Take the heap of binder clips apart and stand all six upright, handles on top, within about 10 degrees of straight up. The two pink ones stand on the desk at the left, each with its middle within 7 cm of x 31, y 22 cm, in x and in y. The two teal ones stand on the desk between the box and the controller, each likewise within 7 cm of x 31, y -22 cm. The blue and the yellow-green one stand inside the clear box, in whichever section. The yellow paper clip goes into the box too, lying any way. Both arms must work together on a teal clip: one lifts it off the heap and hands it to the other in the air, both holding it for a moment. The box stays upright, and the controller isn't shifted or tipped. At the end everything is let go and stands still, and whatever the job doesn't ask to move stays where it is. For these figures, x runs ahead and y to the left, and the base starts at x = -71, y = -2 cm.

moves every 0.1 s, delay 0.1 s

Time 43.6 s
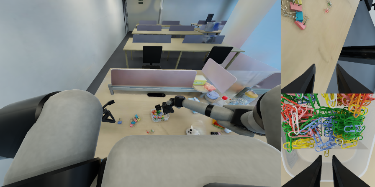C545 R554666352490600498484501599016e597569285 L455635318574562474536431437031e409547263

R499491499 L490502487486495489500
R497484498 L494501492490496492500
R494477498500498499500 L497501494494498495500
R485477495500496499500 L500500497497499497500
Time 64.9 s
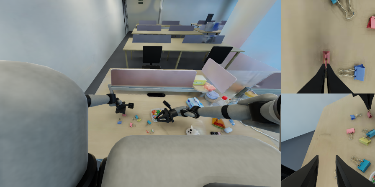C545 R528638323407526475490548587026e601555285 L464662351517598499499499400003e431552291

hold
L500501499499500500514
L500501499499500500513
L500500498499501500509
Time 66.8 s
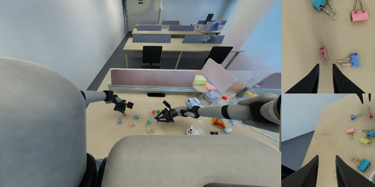C545 R528638323407526475490548587026e601555285 L465654349518598496477500403020e428545290

L491500493500518501505
L492500493500518501500
L493500493499518501506
L494500493499519501500
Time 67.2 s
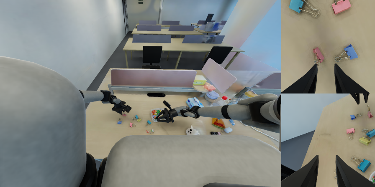C545 R528638323407526475490548587026e601555285 L462655346515598491448500414027e428545290

L496500494500519500506
L498500494501519500500
L497500495501518500505
L497499496501518499500
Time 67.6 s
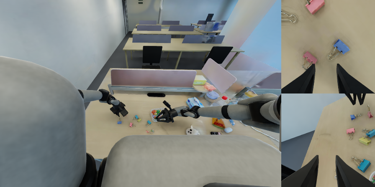C545 R528638323407526475490548587026e601555285 L459655342510598486426498432034e429545291

L498499497501518499505
L498499497501518499500
L500499497501518499506e501503502
L499499496501518499500e501503501
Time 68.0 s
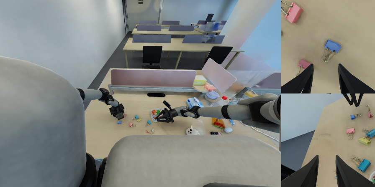C545 R528638323407526475490548587026e601555285 L457656339507598483412498452038e430545292

L499500495500518498506
L500501492499519498500
L500504494500516499505
L501506494501514499500
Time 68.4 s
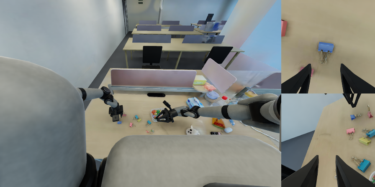C545 R528638323407526475490548587026e601555285 L455656337501598482402497481046e432546293

L502508495500509498500
L504508496499505498500
L505509497500503498500
L504507499
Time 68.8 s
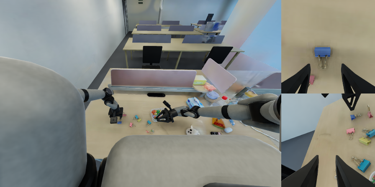C545 R528638323407526475490548587026e601555285 L454659335499598482400497494048e433548294

L504507499
L504507500
L504505500
L504502501
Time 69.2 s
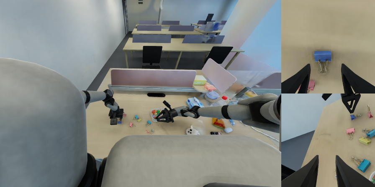C545 R528638323407526475490548587026e601555285 L454662334499598482400498495048e433550294

L503501502
L503500502
L503500502
L503500501
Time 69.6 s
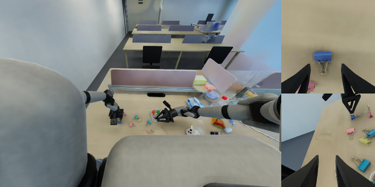C545 R528638323407526475490548587026e601555285 L454662334499598482400498495048e433550294

L503500501
L502500501
hold
hold
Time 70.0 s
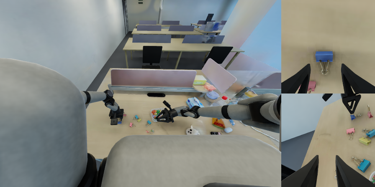C545 R528638323407526475490548587026e601555285 L455662334500598482400499495048e433550294

hold
hold
L500502499
L501504499
L501509498499500499500
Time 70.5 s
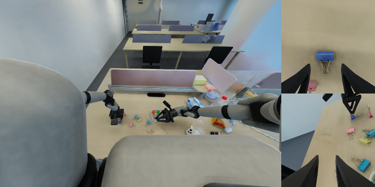C545 R528638323407526475490548587026e601555285 L455663334500598483400499494048e434551294

L502513498
L501515495
L502515494
L501510497
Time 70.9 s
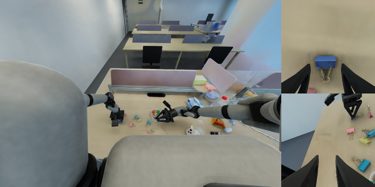C545 R528638323407526475490548587026e601555285 L455668334501598482400500494048e436555295

L501505499
hold
hold
L499499500501500500495
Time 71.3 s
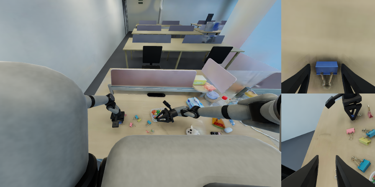C545 R528638323407526475490548587026e601555285 L456670333501598482400500494048e437557295

L499499500501500500495
L498500499500500500492
L499499499500501500492
L500499498499501500492
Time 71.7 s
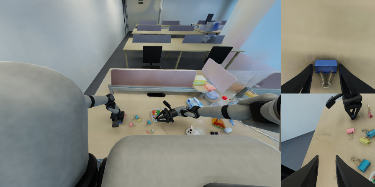C545 R528638323407526475490548587026e601555285 L455670334501599483400500494039e437557295

L500499499500500500492
L500499499500500500492
L500499500500500500492
L500499500500500500495
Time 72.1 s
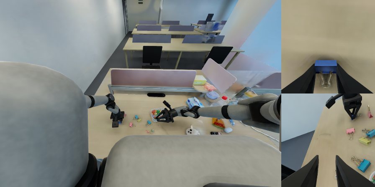C545 R528638323407526475490548587026e601555285 L455670334501599483400500494031e436556295

L500499500500500500495
R500499503498501499500 L500496500500500500506
R500498506497501498500 L500493501
R500496512494502495500 L502488501501501500500
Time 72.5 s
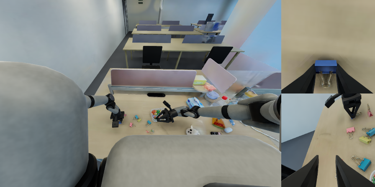C545 R529638323407527475492550586026e601555286 L456670333502598483400501494031e436556295

R501494518491503493500 L505483502502503500500
R500492524489504492500 L511482504505506501500
R498491526487504491500 L517482506508509501500
R500491527487504491500 L525484505510513500500
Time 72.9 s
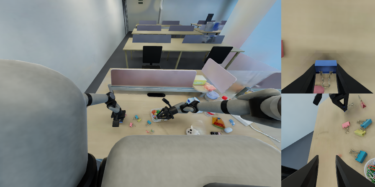C545 R530638329409533475503564576026e600551288 L460664333502599487400502501031e433552294

R499490527487504491500 L527486506511515500500
R499491526487504491500 L528487506512515500500
R498491526487504491500 L528487506512515500500
R495493523488504492500 L528488506512515500500
